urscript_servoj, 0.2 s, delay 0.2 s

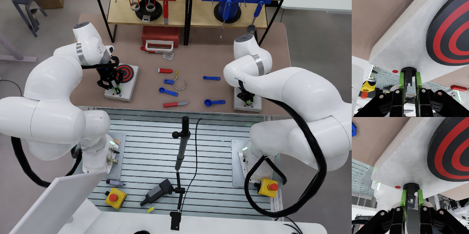R joints 8 -31 18 -160 -1 105 -19, 212 -338 63, -31 -29 -90, 67 -74 1, 21. L joints 10 -32 -16 -161 -25 109 -27, 245 313 62, -33 -25 -91, 61 -80 0, 20. Camera -303 9 1130, 36 1 -93, 4 -100 1
servoj([0.1453, -0.5491, 0.3184, -2.7924, -0.0131, 1.8299, -0.3336]) # right
rq_move(195) # right
servoj([0.1759, -0.5523, -0.2725, -2.8116, -0.4392, 1.9014, -0.4648]) # left
rq_move(197) # left

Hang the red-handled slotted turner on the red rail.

servoj([0.1478, -0.5540, 0.3138, -2.7956, -0.0060, 1.8309, -0.3402]) # right
rq_move(147) # right
servoj([0.1750, -0.5546, -0.2665, -2.8123, -0.4424, 1.8887, -0.4608]) # left
rq_move(168) # left
